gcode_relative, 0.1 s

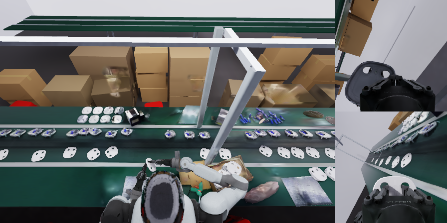R 373 115 187, 18 94 -30, 44 -35 -83, 30. L 341 145 219, 88 -27 39, -23 47 85, 3. Camera -93 -10 1314, 66 -1 -75, -1 -100 1

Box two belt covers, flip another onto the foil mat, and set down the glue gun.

T1 G91 G1 X0.0 Y-0.3 Z0.0 A0.0 B0.0 C0.0 S0.0
T2 G91 G1 X0.0 Y0.5 Z-0.1 A0.0 B0.0 C0.0 S17.7
